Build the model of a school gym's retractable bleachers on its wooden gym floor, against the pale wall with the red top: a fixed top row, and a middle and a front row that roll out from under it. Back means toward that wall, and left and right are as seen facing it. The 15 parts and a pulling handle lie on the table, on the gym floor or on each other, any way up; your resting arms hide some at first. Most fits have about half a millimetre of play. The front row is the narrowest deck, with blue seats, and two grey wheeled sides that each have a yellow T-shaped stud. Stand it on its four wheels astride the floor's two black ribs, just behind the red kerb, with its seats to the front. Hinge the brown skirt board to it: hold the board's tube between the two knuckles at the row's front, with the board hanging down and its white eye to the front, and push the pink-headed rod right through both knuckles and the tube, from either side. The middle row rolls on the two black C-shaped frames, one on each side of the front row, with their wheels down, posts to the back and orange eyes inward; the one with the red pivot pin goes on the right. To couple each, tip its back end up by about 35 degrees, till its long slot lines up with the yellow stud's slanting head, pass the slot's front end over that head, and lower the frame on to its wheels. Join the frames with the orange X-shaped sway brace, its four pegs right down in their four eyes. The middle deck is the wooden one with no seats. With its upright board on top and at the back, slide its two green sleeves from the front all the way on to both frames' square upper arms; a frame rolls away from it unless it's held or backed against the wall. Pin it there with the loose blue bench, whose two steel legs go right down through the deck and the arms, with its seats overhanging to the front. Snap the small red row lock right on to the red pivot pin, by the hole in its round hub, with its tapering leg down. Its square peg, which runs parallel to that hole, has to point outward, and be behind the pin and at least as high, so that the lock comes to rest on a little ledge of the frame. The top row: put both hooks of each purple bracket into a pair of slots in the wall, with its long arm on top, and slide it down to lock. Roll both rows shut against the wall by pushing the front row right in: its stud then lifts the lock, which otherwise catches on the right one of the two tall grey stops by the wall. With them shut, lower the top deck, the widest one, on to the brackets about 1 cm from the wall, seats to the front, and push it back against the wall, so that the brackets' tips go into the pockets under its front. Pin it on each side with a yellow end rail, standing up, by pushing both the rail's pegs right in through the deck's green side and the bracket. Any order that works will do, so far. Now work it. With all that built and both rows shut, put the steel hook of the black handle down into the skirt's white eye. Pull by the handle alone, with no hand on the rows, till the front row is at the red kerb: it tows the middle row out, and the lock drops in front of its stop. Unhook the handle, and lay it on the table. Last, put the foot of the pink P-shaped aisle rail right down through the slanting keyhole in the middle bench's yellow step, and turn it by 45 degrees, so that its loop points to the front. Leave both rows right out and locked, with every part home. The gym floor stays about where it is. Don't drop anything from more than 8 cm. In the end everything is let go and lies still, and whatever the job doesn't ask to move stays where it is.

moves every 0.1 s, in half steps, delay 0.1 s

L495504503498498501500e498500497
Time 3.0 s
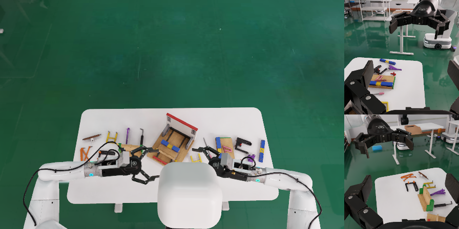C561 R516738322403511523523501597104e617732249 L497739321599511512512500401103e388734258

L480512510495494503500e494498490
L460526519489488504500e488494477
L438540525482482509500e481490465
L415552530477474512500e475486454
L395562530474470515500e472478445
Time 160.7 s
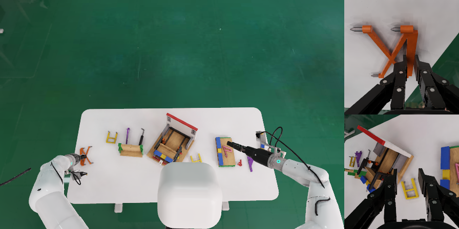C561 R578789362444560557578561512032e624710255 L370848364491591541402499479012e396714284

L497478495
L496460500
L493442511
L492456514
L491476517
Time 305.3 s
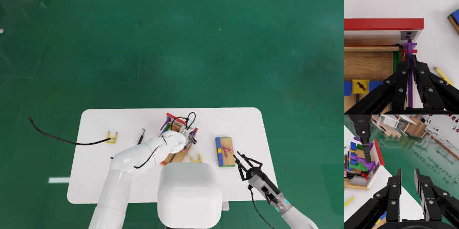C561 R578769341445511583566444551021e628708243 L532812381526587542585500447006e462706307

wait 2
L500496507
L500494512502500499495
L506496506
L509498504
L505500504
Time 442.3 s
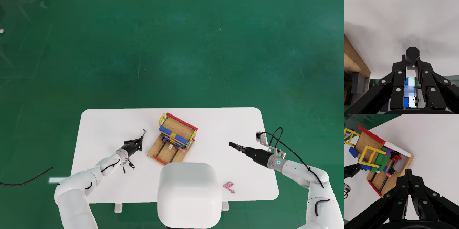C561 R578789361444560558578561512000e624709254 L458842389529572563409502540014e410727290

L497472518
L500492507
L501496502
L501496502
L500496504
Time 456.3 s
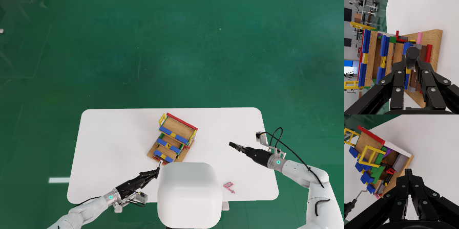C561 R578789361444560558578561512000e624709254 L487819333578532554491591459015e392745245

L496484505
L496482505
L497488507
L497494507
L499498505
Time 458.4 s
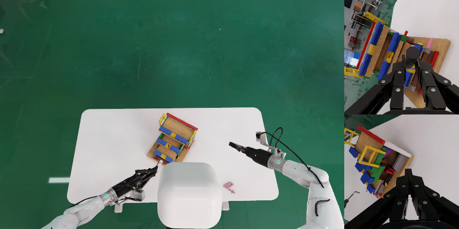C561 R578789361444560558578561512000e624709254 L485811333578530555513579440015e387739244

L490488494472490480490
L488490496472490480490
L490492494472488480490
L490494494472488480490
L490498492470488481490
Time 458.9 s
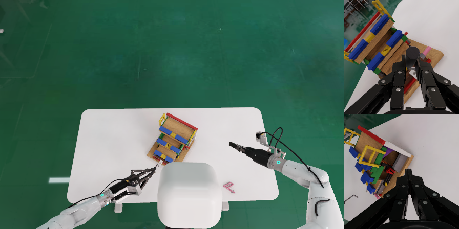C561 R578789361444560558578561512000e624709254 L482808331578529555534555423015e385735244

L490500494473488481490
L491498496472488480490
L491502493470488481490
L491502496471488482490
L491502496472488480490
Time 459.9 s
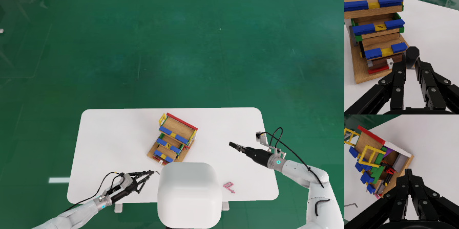C561 R578789361444560558578561512000e624709254 L478809330576531557562492422015e382731245

L493508492469488479490
L492508495471488482490
L490504499473486481490
L491508496473486481490
L492508495471486482490
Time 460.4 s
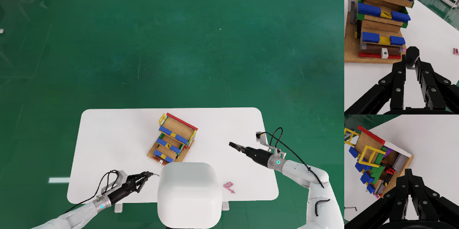C561 R578789361444560558578561512000e624709254 L476811328575533557566456439015e382730245

L492508495470486481490
L491508496473486481490e498498492
L491510496473486481490
L491514489471486482490
L490514492471484482490
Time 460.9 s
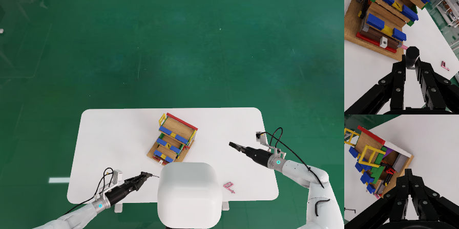C561 R578789361444560558578561512000e624709254 L474813327574535558563433461015e382730245

L490512494470484481490
L492514491470486481490
L491510496473486481490
L490508499474484480490
L491510496473484481490
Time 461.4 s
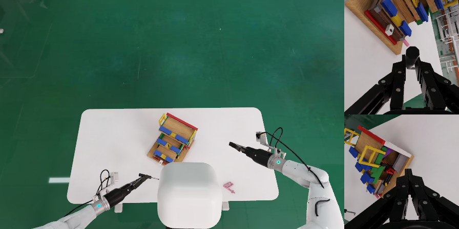C561 R578789361444560558578561512000e624709254 L472816326572537559552415490015e381729245

L493512492473484481490
L492512495473484481490
L491514493473484481490
L492512495473484481490
L492512495473482481490
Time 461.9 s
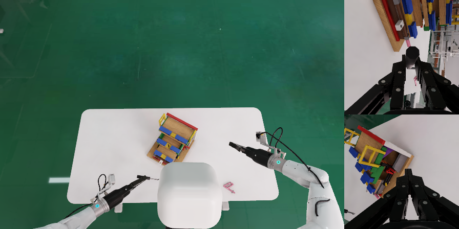C561 R578789361444560558578561512000e624709254 L470819325570540559535409521015e381728245

L492512495473482481490
L492516491472484480490
L491516493473484481490
L492512498474482483490
L495512496473482481490
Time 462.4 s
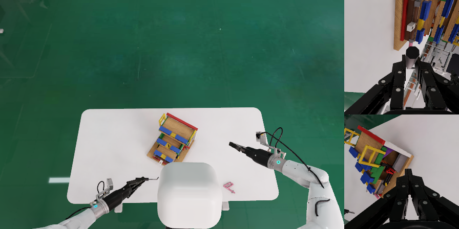C561 R578789361444560558578561512000e624709254 L468823323567543560510414551015e381728245

L494516494473482481490
L493516497474482480490
L494516494474482480490
L495516496475482482490
L495516496473480481490
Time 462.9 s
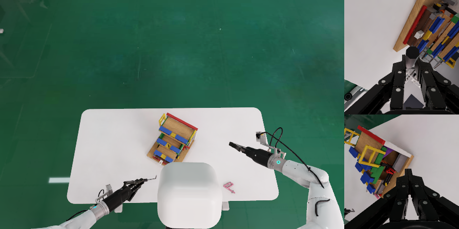C561 R578789361444560558578561512000e624709254 L466827322564547561485430570015e381728246

L497518495473480481490
L495518496474482480490
L495518496474482480490
L496518498475482482490
L497520495475480482490
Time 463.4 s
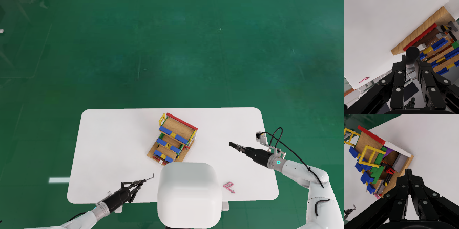C561 R578789361444560558578561512000e624709254 L464831322562550560462451579015e381729247

L497522495475480482490
L498524492473478481490
L497526495474480483490
L500526496474480483490
L500526496474480483490
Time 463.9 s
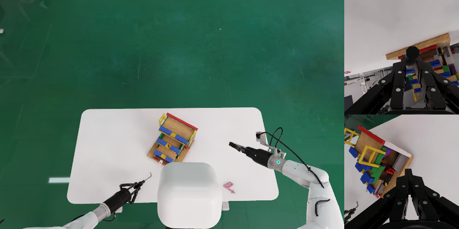C561 R578789361444560558578561512000e624709254 L463838320558555560439482577015e382730248

L500524496477480486490
L500522496484486489490
L501518495487488489490
L502516496490492494490
L502514496489492493490
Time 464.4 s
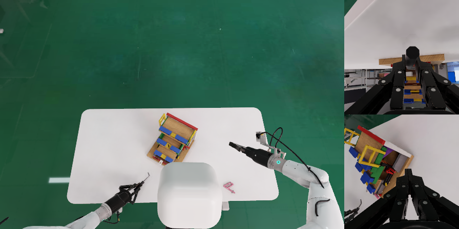C561 R578789361444560558578561512000e624709254 L462842320556558559429497570015e383731249

L502514496489492493490
L502512499492494495490
L503512498492494495490
L502508496
L501504497
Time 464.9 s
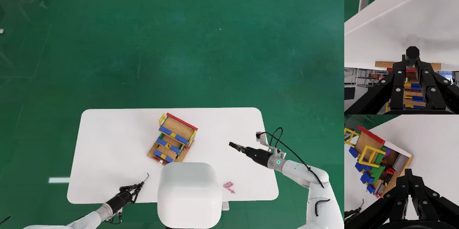C561 R578789361444560558578561512000e624709254 L462845319556559558425506566015e384732249

hold
hold
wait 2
L504504500
L504508500
L502510499
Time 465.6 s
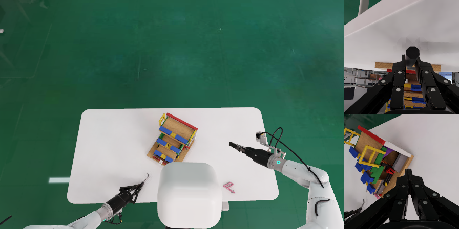C561 R578789361444560558578561512000e624709254 L462846320556559558425505566015e384733250

L501512497
L502508496
L502502496
L501502497
hold
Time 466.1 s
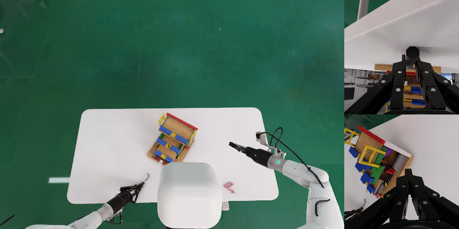C561 R578789361444560558578561512000e624709255 L462847319556559558425506566015e385734250

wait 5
R500504496499494494500 L501500497499500503514
R499510491497486488500 L499500498499500503514
R500518484496478481514 L496498498500500500512
R497526476493474476506 L494498501
R498534469494472474514 L488486491
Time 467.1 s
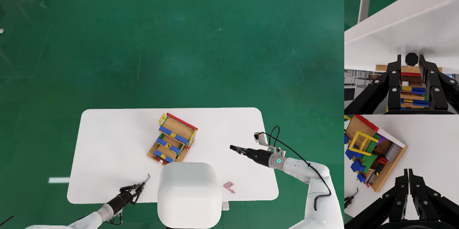C561 R580795356446570547584551520007e622707259 L462847319556560558425505566028e384733249

R497534467496470474510 L480476482
R500542461495472475522 L467466468
R500544458492472475516 L459460462
R499546456492470475524 L463458492508508505500
R499544459495470475517 L470458527517516509500
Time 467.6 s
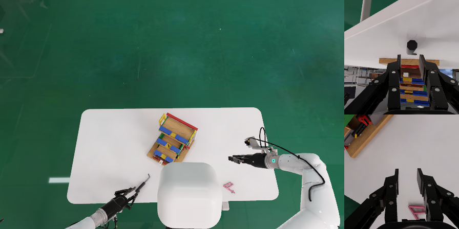C561 R582807345455584530586533539034e619704266 L456840312557559557427505568028e380726247

R500546458495472475524 L475448559522516510500
R505546457495474475516 L479446562521514508500
R505546457495472475510 L477444563523512507500
R503548459495472475500 L477444563523510507500
R503548459494472474500 L480444561521508508500
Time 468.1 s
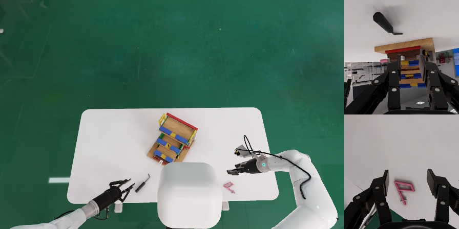C561 R585820332470594515580517558058e617703269 L451828324561553559436488576028e379720249

R502548457494470474500 L479444559520508509500
R500544461495470475500 L478444560520508509500
R500544461495470475500 L477442563521508508500
R502540464494470474500 L480442561521508508500
R499536468494470474500 L479442559520508509500
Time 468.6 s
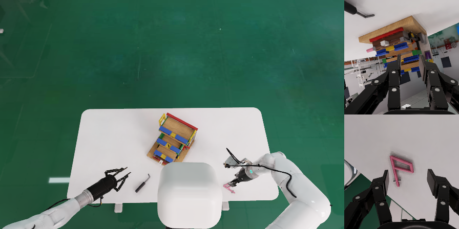C561 R588832320491600503566503575059e613703275 L447815337563548562444472578028e378716251

R494524482495474480500 L479440559519508508500
R492514491495478484500 L479438562520506509500
R493504497498488492500 L480438561520506509500
R493500500 L480442556519506508500
L485458541514504508500
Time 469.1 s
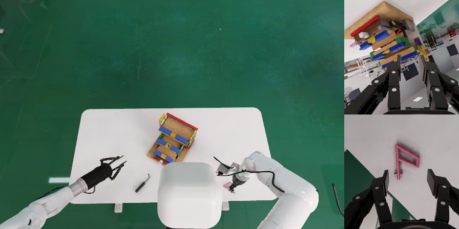C561 R587836317502600500555499584059e608703281 L441802350564543564452458577028e377712253

L494466534511504507500
L493466532510504506500
L489466532510502506500
L495470526509502504500
L496476521508502502500
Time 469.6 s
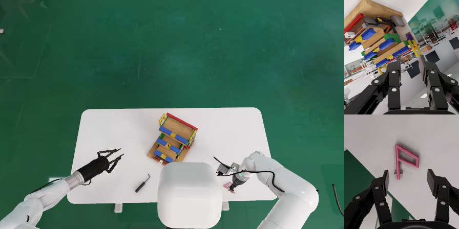C561 R587836318502600500555499584059e608703281 L439797355564542564456451575028e377711254

L497480518508502505500
L501482518508504505500
L498480520507504503500
L498480520505502504500
L503478517508504505500
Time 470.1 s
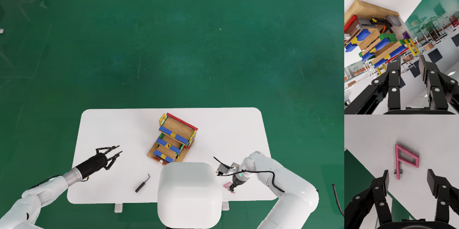C561 R587836318502600500555499584059e608703281 L439795357564543564459448575028e377710255

L499482514507502503500
L499490510
L504490507
L504492507
L501492506
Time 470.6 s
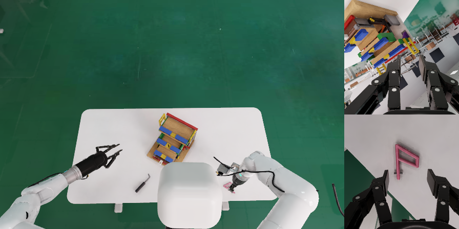C561 R587836318502600500555499584059e608703281 L439794358564543564461447575028e377710256

L501492506
L501492506
L500496504
L499496503
hold
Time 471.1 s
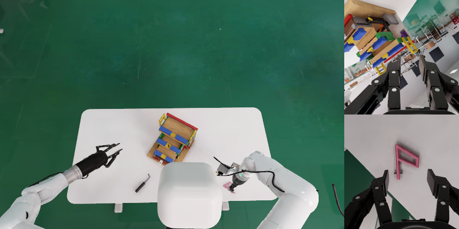C561 R587836318502600500555499584059e608704281 L439793359564542564461446574028e377709256

hold
hold
R498526501
R499552503497500499500
R499556498
R494546494
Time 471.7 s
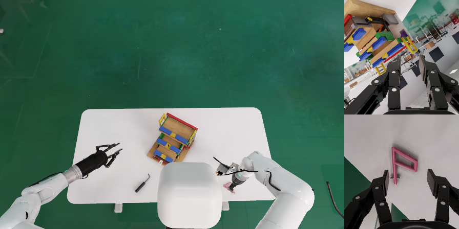C561 R588843319503600499555499584059e606707282 L439793359564542564461446574028e377709256

R496532493
R500524496
R502518499
R500516500
R499512498
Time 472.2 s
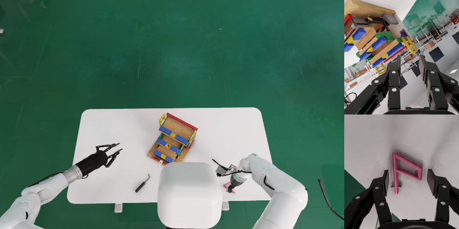C561 R588848318503600499555499584059e604711283 L439793359564542564461446574028e377709256

R497508499
R500504500498500501460
R500502500500500500460
R500500500
R500500500500500500504
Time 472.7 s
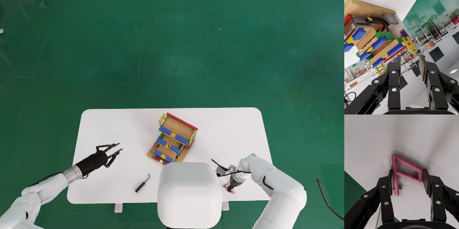C561 R587849318503600499555500584044e604712283 L439793359564542564461446574028e377709256

hold
hold
R500500500500500500513
R500500500500500500512
R500500500500500500508
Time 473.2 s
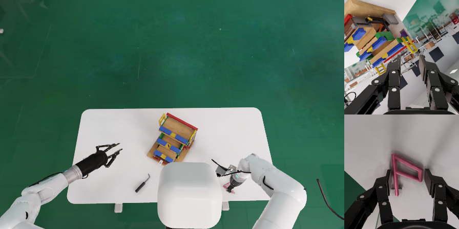C561 R587849318503600499555500584057e604712283 L439793359564542564461446574028e377709256

hold
hold
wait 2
R500500500500500500508
R500500500500500500508
R500500500500500500506
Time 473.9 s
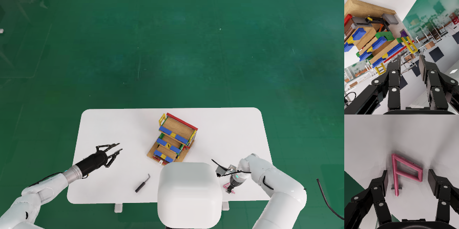C561 R587849318503600498555500584065e604712283 L439793359564542564461446574028e377709256

hold
hold
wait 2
R500490500
R502478499
R503462501
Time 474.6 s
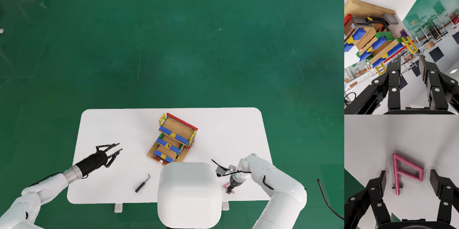C561 R587847317503600498554500584067e604710283 L439793359564542564461446574028e377709256

R504452502502502499500
R505446504
R507444503504500500500
R507466503
R508488502
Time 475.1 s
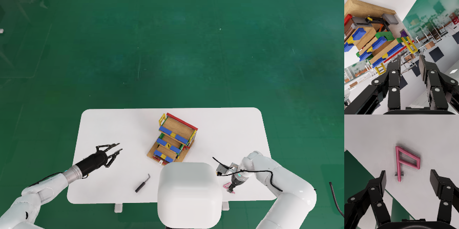C561 R587836318502600500555499584067e607704282 L439793359564542564461446574028e377709256

R506498499
hold
hold
hold
hold
hold
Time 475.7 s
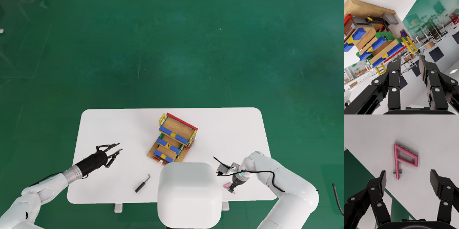C561 R587835318503600500555498584067e608703281 L439793359564542564461446574028e377709256

hold
R501498502500490500500
R503494501500482500500
R503492501500472500500
R501492502497464499500
R501492502497464499500
R497492502498464501500
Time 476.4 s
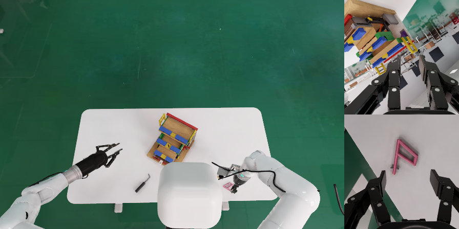C561 R589834318503600500530499595067e608702281 L439793359564542564461446574028e377709256

R497494502498462501500
R497496502498464501500
R497496502499464503500
R497496502499464503500
R499496503500464500500
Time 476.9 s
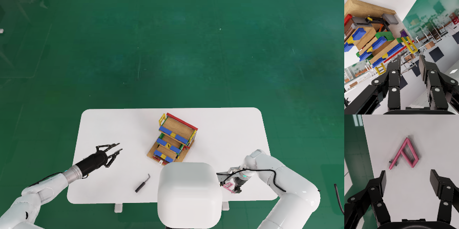C561 R588833317502600499494501600067e608701281 L439793359564542564461446574028e377709256

R498496504500464500500
R497498502498462501500
R498498501498462501500
R497498502498464501496
R495498503498464501500
